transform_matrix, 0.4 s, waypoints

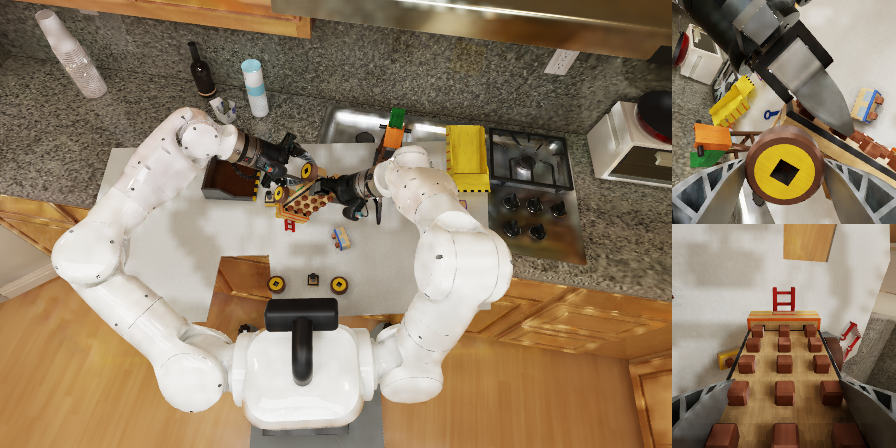R 444 -39 226, 25 65 -72, -11 75 65, 78. L 478 1 290, 11 -76 -65, -52 51 -69, 51. Camera -117 -39 1085, 48 -3 -88, -3 -100 2
right matrix: -0.961 -0.112 0.253 0.444 0.083 0.754 0.652 -0.039 -0.264 0.647 -0.715 0.226; gripper: 0.078
left matrix: -0.848 -0.518 0.112 0.478 -0.411 0.511 -0.755 0.001 0.334 -0.686 -0.646 0.290; gripper: 0.051

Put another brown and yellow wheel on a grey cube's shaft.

right matrix: -0.959 -0.127 0.254 0.445 0.078 0.742 0.665 -0.033 -0.273 0.658 -0.702 0.232; gripper: 0.036
left matrix: -0.848 -0.522 0.097 0.476 -0.405 0.519 -0.753 -0.004 0.342 -0.678 -0.651 0.284; gripper: 0.010
